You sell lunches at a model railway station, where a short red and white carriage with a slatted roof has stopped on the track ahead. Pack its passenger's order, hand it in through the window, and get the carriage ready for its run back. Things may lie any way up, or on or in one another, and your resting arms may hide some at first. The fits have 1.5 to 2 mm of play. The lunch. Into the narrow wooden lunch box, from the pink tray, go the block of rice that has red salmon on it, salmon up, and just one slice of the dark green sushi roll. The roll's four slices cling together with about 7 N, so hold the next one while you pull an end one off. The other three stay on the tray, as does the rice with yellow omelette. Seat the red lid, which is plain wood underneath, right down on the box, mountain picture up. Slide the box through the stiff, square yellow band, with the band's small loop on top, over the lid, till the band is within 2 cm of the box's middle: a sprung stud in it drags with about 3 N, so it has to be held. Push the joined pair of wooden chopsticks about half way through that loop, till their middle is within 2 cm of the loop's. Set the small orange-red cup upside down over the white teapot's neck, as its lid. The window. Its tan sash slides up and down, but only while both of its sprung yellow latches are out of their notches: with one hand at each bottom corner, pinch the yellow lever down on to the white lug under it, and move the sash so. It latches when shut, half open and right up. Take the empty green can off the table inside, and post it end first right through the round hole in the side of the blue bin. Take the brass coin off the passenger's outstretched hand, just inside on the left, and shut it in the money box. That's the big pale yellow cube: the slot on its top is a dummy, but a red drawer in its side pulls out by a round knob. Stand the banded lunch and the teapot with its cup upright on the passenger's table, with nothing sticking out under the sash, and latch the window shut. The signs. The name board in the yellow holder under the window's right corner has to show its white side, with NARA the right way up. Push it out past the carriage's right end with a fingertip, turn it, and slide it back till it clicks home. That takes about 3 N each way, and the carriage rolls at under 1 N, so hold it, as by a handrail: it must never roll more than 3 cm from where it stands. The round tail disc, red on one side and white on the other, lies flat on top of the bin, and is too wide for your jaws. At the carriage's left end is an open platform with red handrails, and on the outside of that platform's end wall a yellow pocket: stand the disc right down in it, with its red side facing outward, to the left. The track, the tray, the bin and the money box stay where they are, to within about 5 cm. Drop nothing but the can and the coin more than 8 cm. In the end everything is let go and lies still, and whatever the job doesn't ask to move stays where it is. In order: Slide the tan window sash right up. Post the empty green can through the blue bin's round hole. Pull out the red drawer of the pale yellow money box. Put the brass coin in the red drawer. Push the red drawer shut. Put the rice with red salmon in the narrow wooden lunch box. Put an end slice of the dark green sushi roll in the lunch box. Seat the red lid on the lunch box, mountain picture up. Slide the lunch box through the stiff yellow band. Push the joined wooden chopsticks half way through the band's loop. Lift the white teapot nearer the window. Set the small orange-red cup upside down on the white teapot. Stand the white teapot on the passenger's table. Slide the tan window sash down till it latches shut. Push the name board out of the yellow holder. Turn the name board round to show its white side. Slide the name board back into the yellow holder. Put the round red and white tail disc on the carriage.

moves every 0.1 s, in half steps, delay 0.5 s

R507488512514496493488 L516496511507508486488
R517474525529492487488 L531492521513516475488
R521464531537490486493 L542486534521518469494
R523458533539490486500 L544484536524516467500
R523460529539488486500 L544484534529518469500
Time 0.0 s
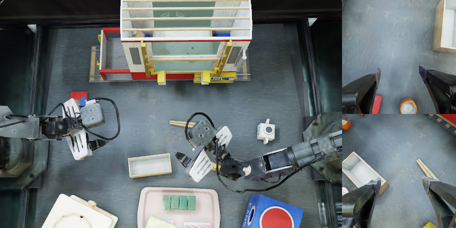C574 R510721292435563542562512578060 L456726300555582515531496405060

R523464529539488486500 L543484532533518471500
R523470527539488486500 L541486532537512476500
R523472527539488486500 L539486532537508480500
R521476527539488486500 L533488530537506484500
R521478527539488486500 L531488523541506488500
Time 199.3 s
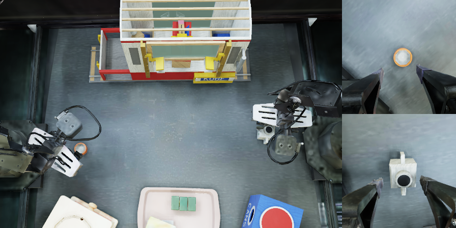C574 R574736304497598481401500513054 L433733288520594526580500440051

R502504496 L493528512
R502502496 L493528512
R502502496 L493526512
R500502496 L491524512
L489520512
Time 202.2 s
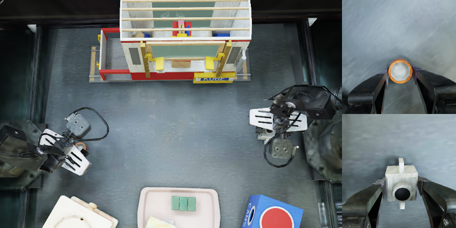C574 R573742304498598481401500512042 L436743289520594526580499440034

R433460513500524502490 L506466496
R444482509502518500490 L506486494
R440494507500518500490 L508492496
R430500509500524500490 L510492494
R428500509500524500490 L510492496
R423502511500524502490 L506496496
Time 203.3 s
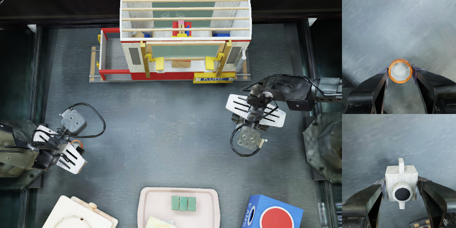C574 R554734308494598482407501537042 L436734290520594526580500440034

R429500511502522504490
R436502509502518504490
R442502505500516504490
R456498502500512502490
R468504501502508502490
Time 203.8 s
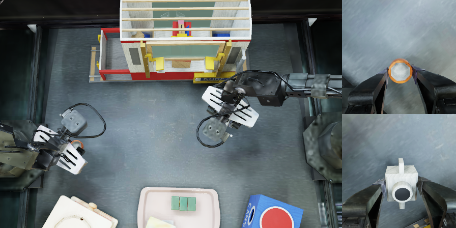C574 R540735311491598483416501555042 L436733289520594526580499440034

R476508499
R482510497502502504490
R482508497
R486502499
R486500497
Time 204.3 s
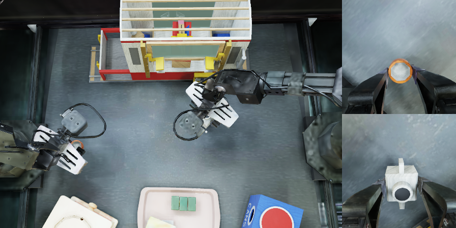C574 R527737313489598485426502568042 L436733289520594526580499440034

R488500497
R488504497
R492504496
R492500496
R494500496
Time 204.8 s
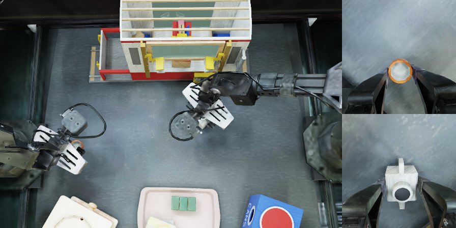C574 R526741313489598486428502569042 L436734289520594526580499440034

R496500496
R498500494
R498500494
R496498496
R498500494
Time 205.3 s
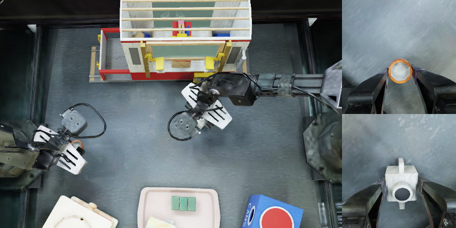C574 R525742314488598486428501570042 L436733289520594526580499440034

R498500496
hold
hold
R500500496
R502500496
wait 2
R500500496
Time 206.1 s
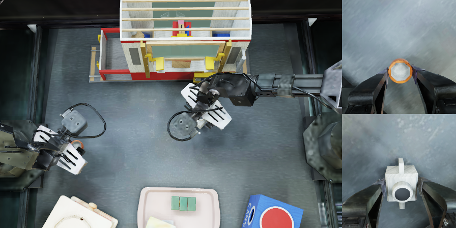C574 R524742314487598486428500569042 L436733289520594526580499440034

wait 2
R502500498500502500514
R502500498498502500513
R500500498498502500511
R500498508
R502498508
R500498508
R500498506
R502468508502502502500 L510496500494494490490
R506438510502502504500 L516492503487488481490
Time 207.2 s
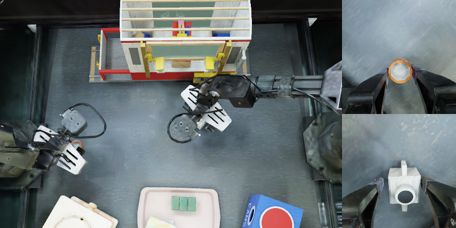C574 R524742312487598485428501569053 L436733289520594526580499440034

R504428510504504506500 L518492503485486479490
R496430500505508518500 L518494507483484477490
R490438492509512528500 L522494505481482473490
R491450480508516536500 L528490505477480469490
R489460469508518540500 L530490505477480467490
R490468465506518540500 L534488506477480467490
R490468465504516542500 L536486506479482467490
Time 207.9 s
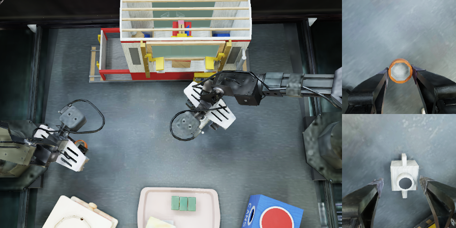C574 R526735313486598486429500570053 L440731289529593521582487444034

R489468467502516542500 L540484506480482465490
R489468471500518542500 L542482506480484463490
R489470473498518542500 L546482508480484463490
R489470475498516544500 L550480510480484463490
R491472478496516544500 L552480510480484465490
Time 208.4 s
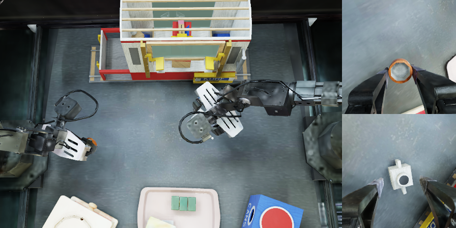C574 R524727309460591496442478579053 L448728290550586512582458460034

R491474480492516542500 L554478510480484465490
R489472479490516542500 L558478511480486463490
R489474479488516542500 L559476513478486463490
R491474480488512542500 L562474511482490461490
R491472480488510542500 L564470511482490461490
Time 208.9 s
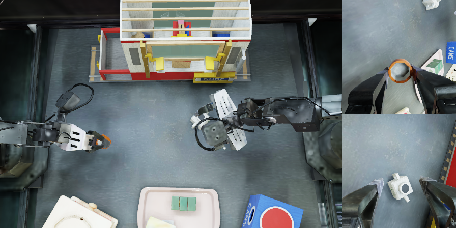C574 R522721304433575503463463585053 L459723291571570507569431478034

R491472480486510541500 L569464513484488459490
R493476478486508541500 L573460517486486457490
R493480478484508539500 L575456515488486453490
R493480480482506539500 L573458513492488454490
R495482482482506539500 L572456511496490454490
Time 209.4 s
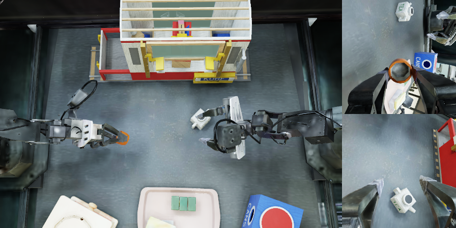C574 R520715300415551509487463592053 L473717292587549505549413496034

R495480484482504539500 L569456513498488454490
R499488488489502526500 L544466508499492468490
R498492492491502524500 L536470508501492470490
R498494492489500524500 L536470508503490470490
R498492492489500524500 L536470508501490470490
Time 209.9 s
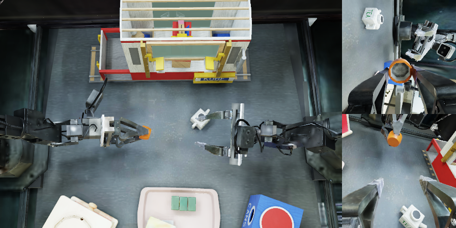C574 R518709297403523511505473596053 L488711295597521510520402509034

R498494492491500520500 L530472505503492472490
R500498492491500518500 L524476507503492476490
R500498492493498516500 L518476507503494478490
R498496494495498514500 L514478505503494482490
R498498494495498512500 L514476505503494482490
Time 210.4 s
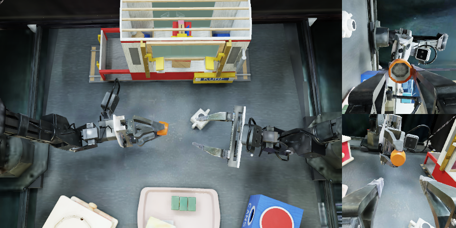C574 R517705296401502514513485598053 L499706297599497517496401510034

R498498494496498510500 L512480505503496484490
R496492498491500522500 L504484502502498490490
R492488500486500533500 L498486504502496494490
R494488498491498528500 L496486504
R496492496497498514500 L498486502
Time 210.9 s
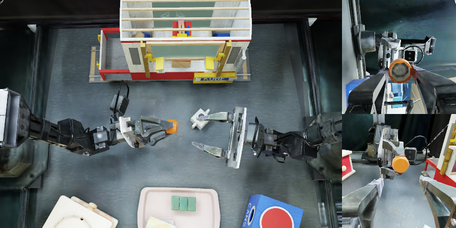C574 R517704296401492515515492598053 L504703297597484520482402509034

R498496496 L498486504
L498488502
R498498496 L498490500
R498498496 L498492500
L498492500
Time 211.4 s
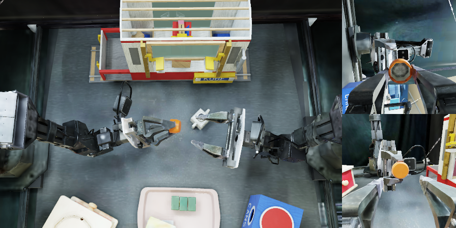C574 R516703297404477516517501599053 L506703298595479521477403508034

L498494500
hold
hold
hold
hold
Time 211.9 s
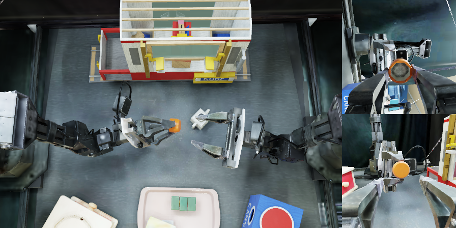C574 R516703297404476516516501599053 L506702298595478522476403507034

R496502500500496504500
R494504504500494508500
R484504507500494508500
R475500513500496506500
R465486514
R459478512502500504500
R463478510
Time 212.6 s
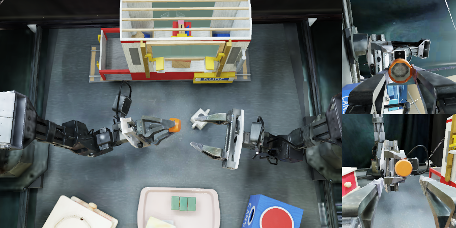C574 R516703296404474514514502599053 L506701298595477522475403507034

R474480509
R482484509
R484484509
R490486508
R496492510500504500500
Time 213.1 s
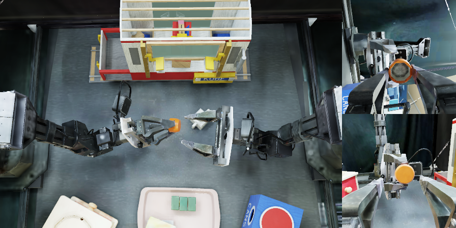C574 R510702297405471511510503599053 L506701298595478522476403507034

R498498510
R500498510
R500496506
R500496508
R500498508
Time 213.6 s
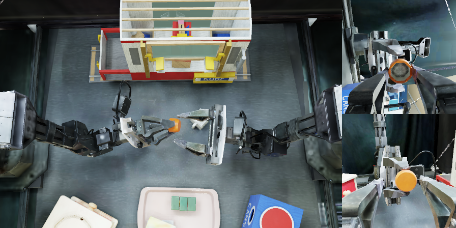C574 R505701297405471510510503599053 L506701298595478522476403507034

R500496508
R500498508
R500496506
hold
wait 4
R500498500498500500460
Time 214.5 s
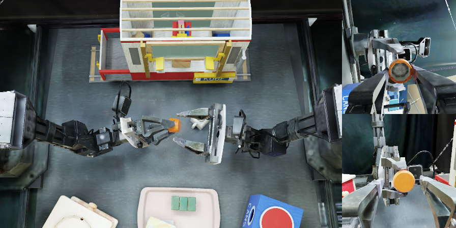C574 R505701298405471511511503599053 L506701298595478522476403507034

R500498500500500500460
R500498498500500500460
R500496496500500500467
R500498496500500500467
R500498498500500500467
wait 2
